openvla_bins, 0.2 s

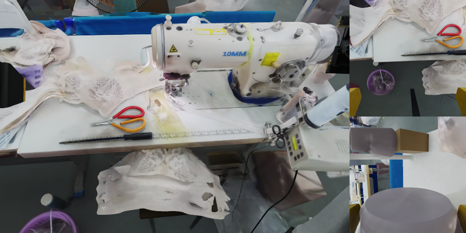R 476 -210 589, 22 -38 90, 0 92 39, 94. L -296 -36 305, -6 8 99, 100 -3 6, 94. Camera 554, 4 -56 -83

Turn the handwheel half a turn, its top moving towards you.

127 131 122 128 128 128 255 128 128 128 128 128 128 255
